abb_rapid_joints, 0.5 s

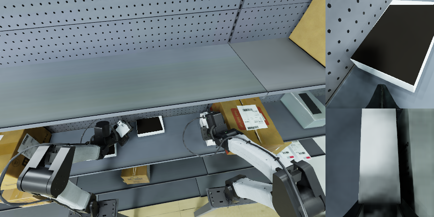R joints 15 68 34 -19 15 6, 302 -273 90, 63 -9 -77, 2 -99 14, 27. L joints -13 94 30 31 28 35, 359 146 67, 61 -62 -49, -78 -57 -26, 0. Camera -96 -7 807, 62 -4 -78, -10 -99 -2
T_ROB_R: MoveAbsJ [14.7,67.9,34.2,-19.0,14.5,5.8], vmax, fine, tool0;
T_ROB_R: g_MoveTo 27.0;
T_ROB_L: MoveAbsJ [-13.2,94.0,30.2,30.6,27.9,34.5], vmax, fine, tool0;
T_ROB_L: g_MoveTo 0.0;

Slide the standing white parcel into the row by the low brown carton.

T_ROB_R: MoveAbsJ [14.6,67.7,34.3,-19.3,15.4,5.5], vmax, fine, tool0;
T_ROB_R: g_MoveTo 39.4;
